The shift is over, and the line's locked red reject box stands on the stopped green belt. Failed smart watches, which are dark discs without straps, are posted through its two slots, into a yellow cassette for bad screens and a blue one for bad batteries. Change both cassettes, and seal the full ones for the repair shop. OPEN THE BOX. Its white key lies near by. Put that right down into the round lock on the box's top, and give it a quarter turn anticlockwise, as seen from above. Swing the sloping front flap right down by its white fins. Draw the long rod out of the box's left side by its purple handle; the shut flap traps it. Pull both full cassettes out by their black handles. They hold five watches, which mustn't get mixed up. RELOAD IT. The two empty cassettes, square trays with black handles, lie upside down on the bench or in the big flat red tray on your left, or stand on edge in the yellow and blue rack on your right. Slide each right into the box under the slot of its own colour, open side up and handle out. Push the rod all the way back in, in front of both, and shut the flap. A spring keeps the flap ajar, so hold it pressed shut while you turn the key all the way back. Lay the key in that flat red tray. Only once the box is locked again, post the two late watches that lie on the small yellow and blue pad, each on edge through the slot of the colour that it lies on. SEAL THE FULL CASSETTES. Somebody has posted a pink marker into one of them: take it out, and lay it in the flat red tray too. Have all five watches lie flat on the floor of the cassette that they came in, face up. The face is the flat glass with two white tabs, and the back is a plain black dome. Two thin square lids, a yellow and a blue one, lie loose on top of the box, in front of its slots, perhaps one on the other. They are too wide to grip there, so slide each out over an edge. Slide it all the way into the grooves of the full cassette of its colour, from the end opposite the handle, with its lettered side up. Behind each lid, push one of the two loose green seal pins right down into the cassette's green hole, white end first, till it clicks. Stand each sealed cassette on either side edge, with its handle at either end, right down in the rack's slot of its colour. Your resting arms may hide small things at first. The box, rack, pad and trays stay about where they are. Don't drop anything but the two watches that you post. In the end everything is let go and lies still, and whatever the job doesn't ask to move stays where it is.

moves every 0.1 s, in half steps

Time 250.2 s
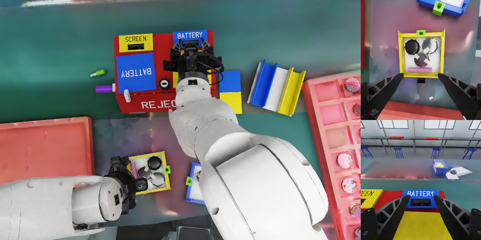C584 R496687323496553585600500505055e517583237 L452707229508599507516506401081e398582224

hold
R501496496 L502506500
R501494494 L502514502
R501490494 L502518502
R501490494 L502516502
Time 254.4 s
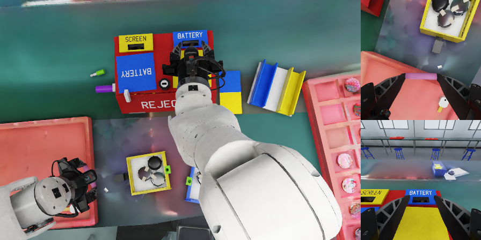C584 R497682319496553585600500505055e517576234 L420706229506599509545505411067e389571203

L429504501500484502490
L451502502500488500490
L462510501500490500490
L464516499500490500490
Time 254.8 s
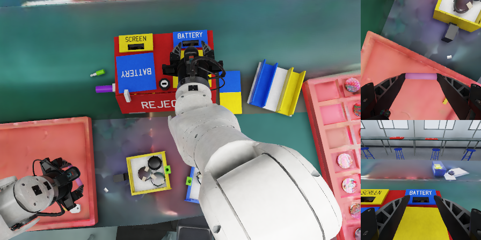C584 R497682319496553585600500505055e517576234 L409707230505599510552506415067e389570201

L468516498500492500490
L474514497500494500490
L480512497500494500490
L486508498
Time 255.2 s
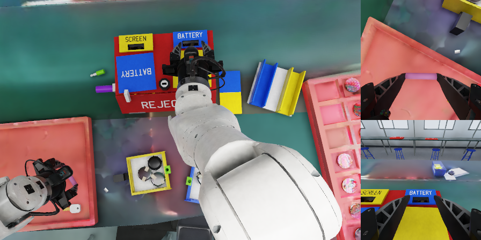C584 R497682319496553585600500505055e517576234 L404710230504599510556506417067e388571201

L494510497
L500514498
L502516498
L500514500
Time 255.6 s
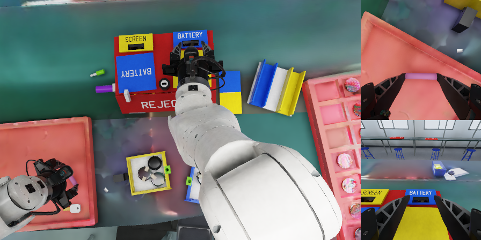C584 R497682319496553585600500505055e517576234 L404712229505599510556506417067e387574201

L500512500
L502506502
L502502500
hold
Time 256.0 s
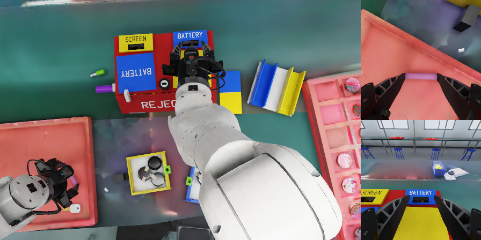C584 R497682319496553585600500505055e517576234 L404713229504599510556506417067e386575201

hold
hold
L502502500500500500514
L500500500498500500514
L500500500500500500510
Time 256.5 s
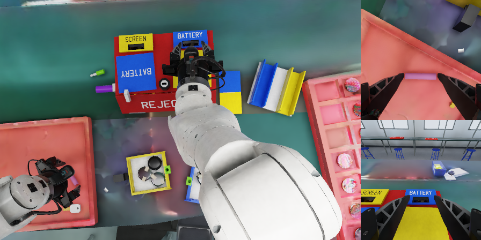C584 R497682319496553585600500505055e517576234 L404714229504599510556505417079e386575201

hold
hold
hold
L500478498
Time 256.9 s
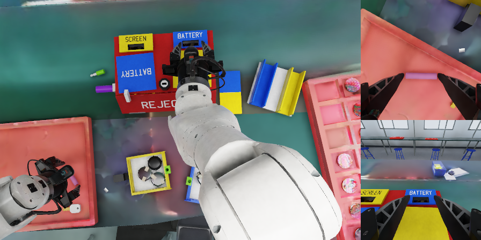C584 R497682319496553585600500505055e517576234 L404713229504599510556506418079e387574201

L500456498
L526454501500494500475
L554462501500488500475
L546476502502492498486
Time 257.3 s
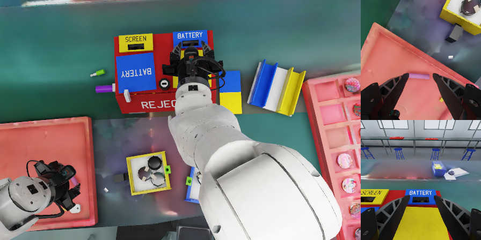C584 R497682319496553585600500505055e517576234 L410705229504599510560506421056e389569200

L548492504502492498500
L560504504504488499500
L576506504505488495500
L574506502505486495500
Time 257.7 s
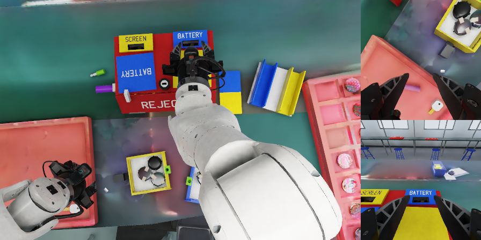C584 R497682319496553585600500505055e517576234 L421705231504599514567508426055e386575198

L574506504505486493500
L573508500505488493500
L570508503509488491500
L574506502510486487500
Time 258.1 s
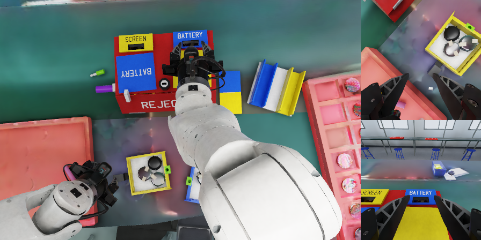C584 R497682319496553585600500505055e517576234 L436707232508598520575508434055e381588197

L571506499508486489500
L571508499512488485500
L573508500515488482500
L559506498512490487500
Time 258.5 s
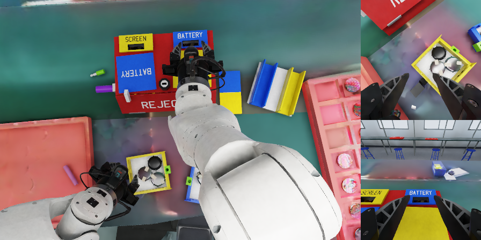C584 R497682319496553585600500505055e517576234 L450708233515594531581506442055e382597202

L551506499512494487500
L545506498512494485500
L536504499512494487500
L527504498509496491500
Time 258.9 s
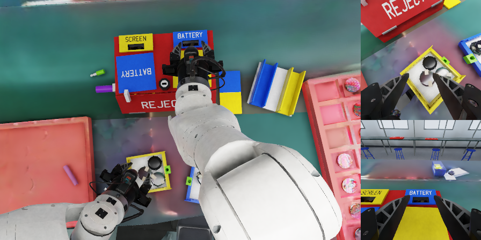C584 R497682319496553585600500505055e517576234 L459708234522589540584503446055e384602209

L522504499507498491500
L520502501507498493500
L516502502507498493500
L514502500507498493500
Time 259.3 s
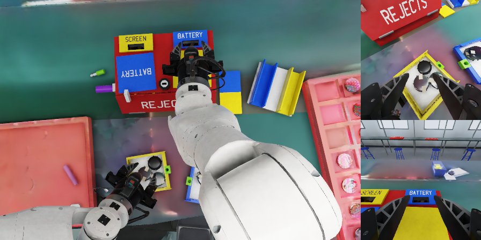C584 R497682319496553585600500505055e517576234 L463709234527585545585501448055e386605211

L508504501505498495500
L510504501505498495500
L514502502507498495500
L508502499
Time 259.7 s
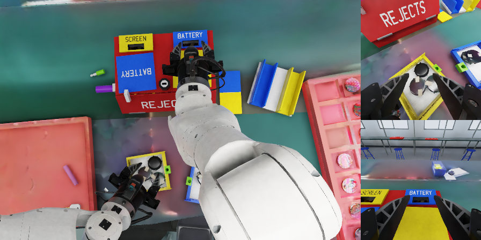C584 R497682319496553585600500505055e517576234 L465709234530582549586499449055e387607213

hold
hold
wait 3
L505512509502500500491
L508522515502500500491
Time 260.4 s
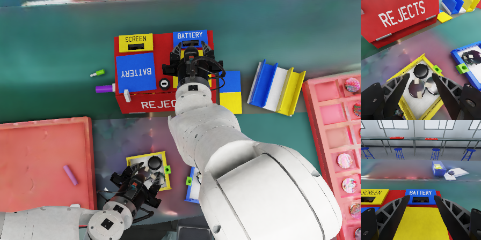C584 R497682319496553585600500505055e517576234 L466710235530581550586500449050e388608215

L503518510500500500495
L503514508
L505516509
L505516509
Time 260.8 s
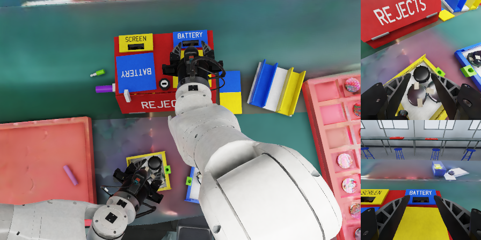C584 R497682319496553585600500505055e517576234 L467714237530581550586500449047e390610218

L503514506
L505512505
L505512507
L503512506
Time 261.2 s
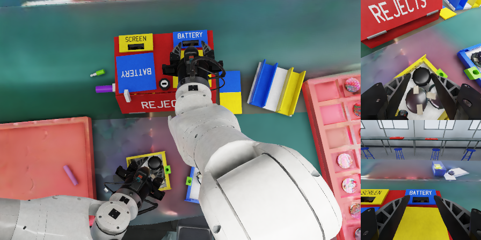C584 R497682319496553585600500505055e517576234 L468716239530581550586500449047e392612220

L501510504
L502504500500500500483
L500502498500500500483
L500500498498500500490
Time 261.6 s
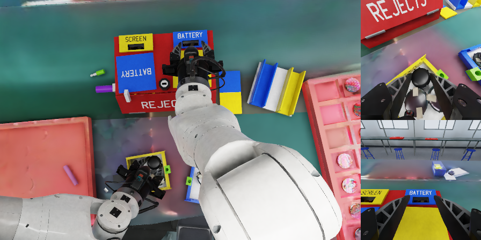C584 R497682319496553585600500505055e517576234 L468717239530581550586500449040e392613220

L500500498498500500491
L500500498500500500491
hold
hold
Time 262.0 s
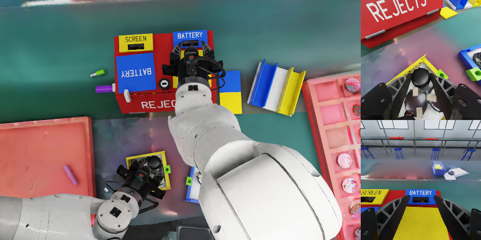C584 R497682319496553585600500505055e517576235 L468717239530581550586500449040e392612220

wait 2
R501498496497502504507 L500488500
R501496492497504508507 L500476500
R501492490497506508500 L500470502
R499494490497506508500 L498474500
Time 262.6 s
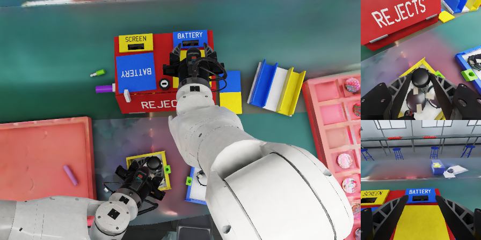C584 R497681317497554584600504501061e519574235 L469712239530581550586500449040e391610218

R500492488494506511500 L502476502503496496490
R502490482492508513500 L505474505503492490490
R503488480492510515500 L509470507504490488490
R501488480494510515500 L509470505506492489490
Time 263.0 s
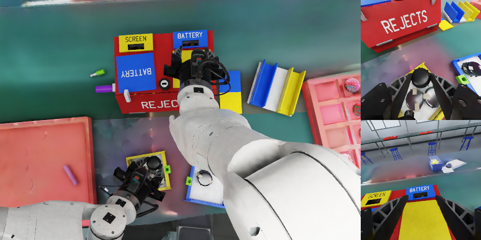C584 R498679314497558582599514494061e524571235 L470707240532578553588495453040e388609215

R503490478493512519500 L511476508508488485490
R503490474491512521500 L513484510507486481490
R504490472491512521500 L513488508507486481490
R500492482494506513500 L507492507506492489490
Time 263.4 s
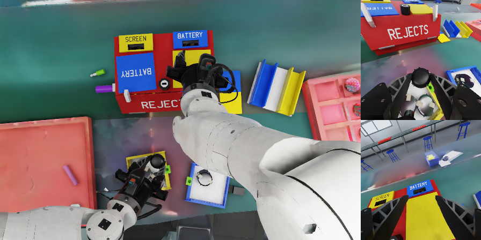C584 R499677309495562579595526485061e531567236 L472703241537571560591486460040e387611213

R500494482494506513500 L505494507504490488490
R503492476493510519500 L511488512506486483490
R504492472491512521500 L513486510507486481490
R500496482494508513500 L507494505504492488490
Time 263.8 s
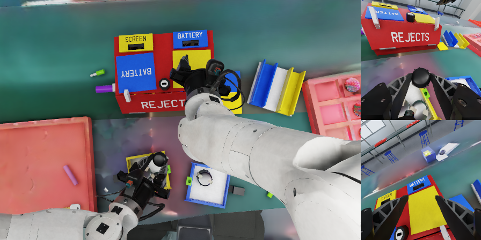C584 R500676305493565576590536477061e539565236 L474701243539565565592477468040e387613212

R500494482494506513500 L507492507504494488490
R501494474493508519500 L513488510505490480490
R504494470491512523500 L515486510505488478490
R502496470489510523500 L513488510505488478490
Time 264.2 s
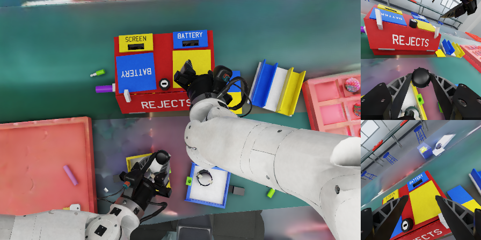C584 R501675300489568573583547469061e547564236 L477699244542557570590466474040e387616212

R504496470489508523500 L517486510505488476490
R504496470489508523500 L515486510505490476490
R504496470489508525500 L517484510505490476490
R502496470489508525500 L515486512505490476490
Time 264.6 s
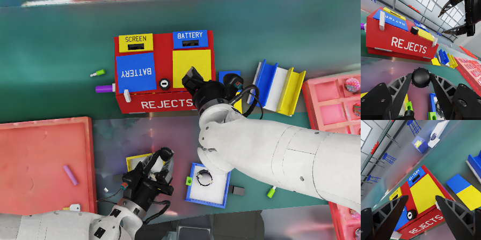C584 R502674295482571568572557460061e558564236 L480695247545547576585451480040e388619211

R504498472489508523500 L517486508505492476490e495528475
R502500472485506522500 L515488510503490476490e492530469
R502500470482504526500 L513486512502488472490
R503498476487504522500 L513488510503492478490
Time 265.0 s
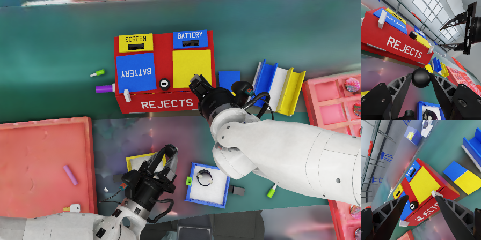C584 R502673289472574562560564451061e570566233 L483692248548536580575436484040e388625208

R505498478485502520500 L515486510503494476490
R503500474483502524500 L519482511504492470490e497532465
R506498483487502518500 L513488510503494478490e493532459
R505500478485500520500 L507494509501494478490
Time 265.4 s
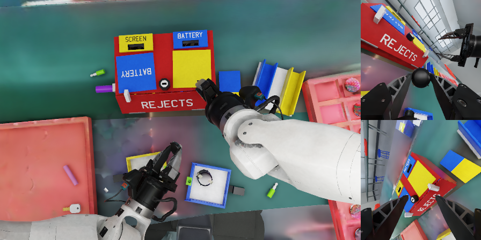C584 R503673284461575554549566444061e579568230 L487688250550526583563424486040e388630203

R505500476481500524500 L515484512504494472490
R508500483485500518500 L509490509503494478490
R506500485485498518500 L509490509503496476490
R504500482479496521500 L515484512504496470490
